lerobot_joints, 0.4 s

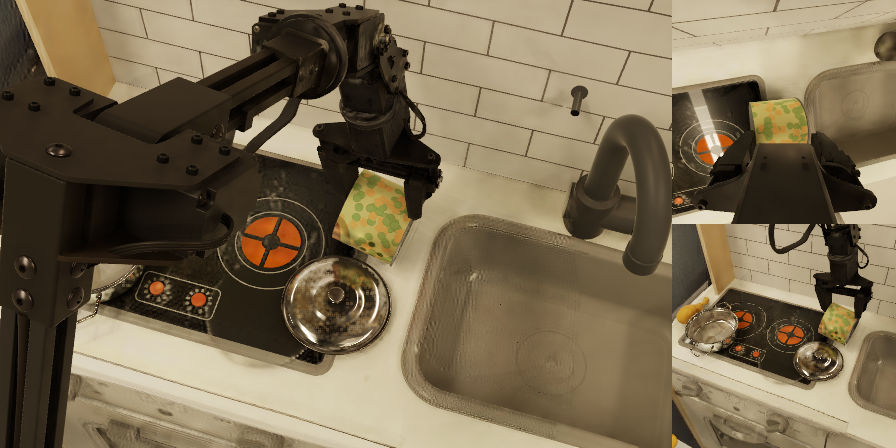R joints -3 32 -2 -11 57 5, 387 -50 80, 0 -17 -98, -5 -98 17, 55. Camera 18 -160 653, 48 20 -85, 38 -93 0
{"j1.pos": -3.4, "j2.pos": 31.8, "j3.pos": -1.8, "j4.pos": -11.0, "j5.pos": 56.5, "j6.pos": 5.4, "grip.pos": 99}

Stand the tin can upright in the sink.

{"j1.pos": -7.9, "j2.pos": 32.4, "j3.pos": -1.9, "j4.pos": -3.2, "j5.pos": 55.9, "j6.pos": -2.7, "grip.pos": 100}
